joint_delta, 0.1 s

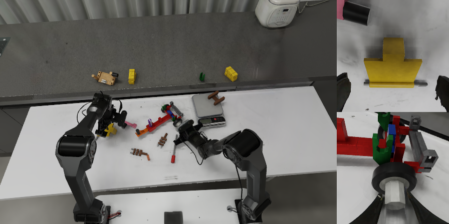R joints 34 114 -39 9 -43 -13, 383 -60 22, 76 40 -51, 54 -83 15, 20. L joints -4 113 -81 10 63 94, 386 300 60, 4 19 -98, -97 25 1, 96. Camera -98 10 933, 53 -1 -85, -5 -100 -2

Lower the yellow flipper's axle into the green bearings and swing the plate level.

R500500500500500500480 L502510514503473488501
